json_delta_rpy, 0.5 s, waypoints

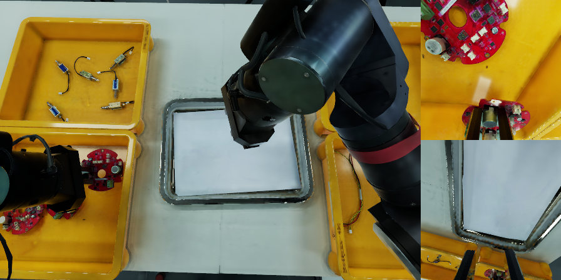R 294 -27 157, 5 26 -96, -96 -27 -12, 32. L 193 279 75, 17 -19 -97, 96 27 12, 15. Camera 125 11 589, 29 1 -96, 2 -100 -1

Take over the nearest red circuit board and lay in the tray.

{"right": {"position": {"x": -0.1, "y": 0.0, "z": 0.1}, "rotation": {"roll": -0.1, "pitch": 0.0, "yaw": 0.0}, "grip": 0.67}, "left": {"position": {"x": 23.6, "y": -67.6, "z": 52.1}, "rotation": {"roll": -0.1, "pitch": 0.0, "yaw": 0.2}, "grip": 0.00}}
